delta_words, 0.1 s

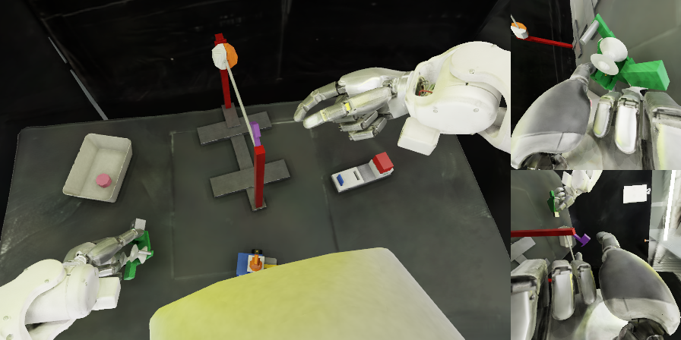R 83 448 289, -85 26 -45, 10 -76 -64, 52, tips -55 -65 201, -52 -127 200, -27 -77 97, -7 -79 92, 11 -86 82. L -261 716 167, 68 56 47, -61 79 -6, 45, tips -52 67 197, -53 124 198, -27 78 98, -6 80 93, 13 86 84. Camera 800, 0 91 42, 100 0 0

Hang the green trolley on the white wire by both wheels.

R right 2 up 3 near 11 tipaway 5 ccw 4 tipright 2 open 3t500500500i500500500r500500500 L right 5 up 1 tipnear 2 ccw 4 tipright 4 close 45r500500500
